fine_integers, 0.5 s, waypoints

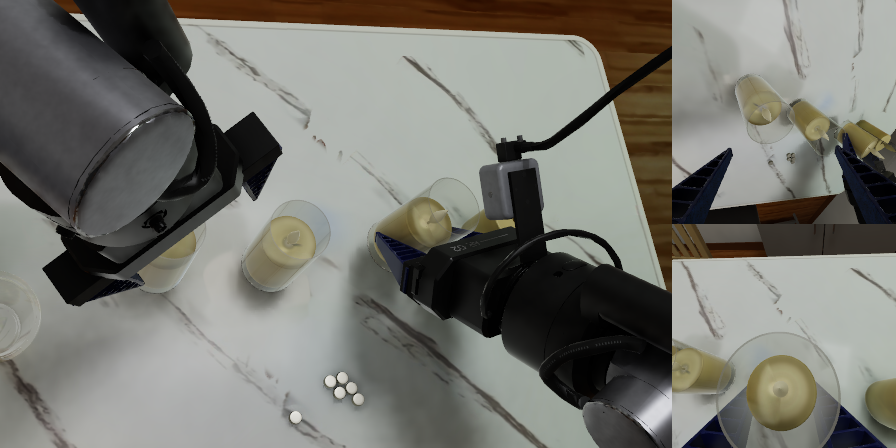R 369 -120 63, 66 31 -69, 26 -95 -17, 51. L 348 85 128, 12 -38 -92, 51 -77 38, 103. Camera 151 199 716, 31 -34 -89, -11 -94 32
36936,-11990,6274,-26566,-2664,-10847,5077,34771,8512,12830,26270,7591,85,10295

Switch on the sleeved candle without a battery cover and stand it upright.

36472,-12242,2685,-27923,-3673,-11479,847,32714,9454,10290,28147,3670,2883,10340
